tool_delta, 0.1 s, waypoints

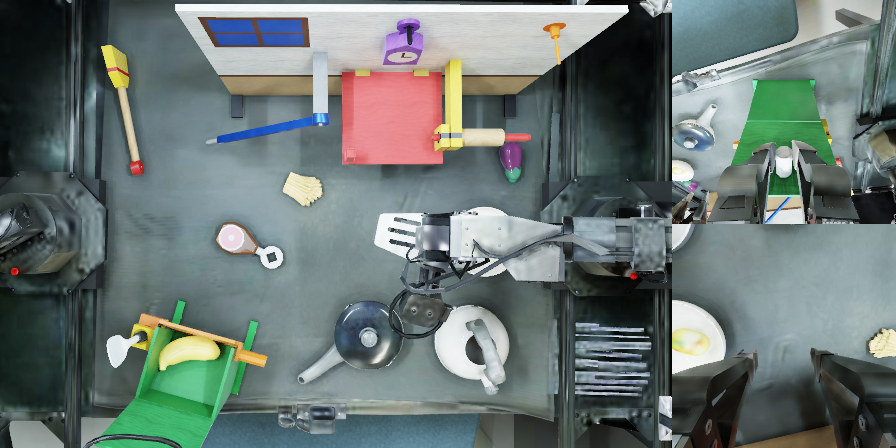R 136 745 -4, -8 100 -3, -97 -7 22, 44. L -232 643 -300, 10 92 37, -96 0 27, 16. Camera 868, 2 100 2, 100 -2 0

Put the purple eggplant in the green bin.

R478476507505494495501 L499501501500500500498
